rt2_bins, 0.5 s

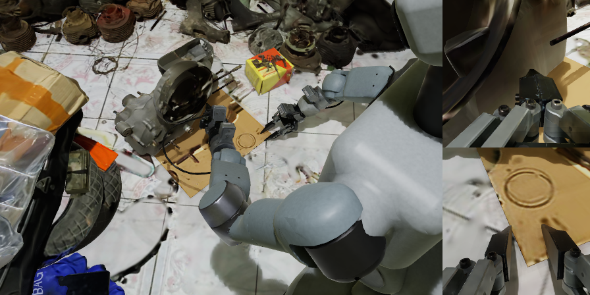R 447 -217 12, 35 71 -61, 91 -40 6, 31. L 629 -117 110, 83 -49 -27, -55 -79 -26, 0. Camera -45 481 1321, 37 -36 -86, -70 -71 0

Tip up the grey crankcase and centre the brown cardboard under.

0 125 127 129 128 128 127 179 123 127 119 129 130 127 255
